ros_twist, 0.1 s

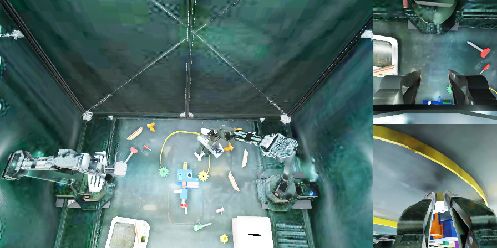R 186 -91 34, -25 29 -92, -71 -71 -3, 10. L 1 336 276, 1 -8 -100, 100 2 1, 40. Camera -226 20 1231, 44 -2 -90, 1 -100 2

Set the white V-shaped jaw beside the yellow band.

right_twist: {linear: {x: -0.001, y: 0.002, z: -0.029}, angular: {x: 0.00, y: 0.00, z: 0.00}}
right_gripper: {position: 0.000}
left_twist: {linear: {x: 0.000, y: 0.000, z: 0.000}, angular: {x: 0.00, y: 0.00, z: 0.00}}
left_gripper: {position: 0.041}
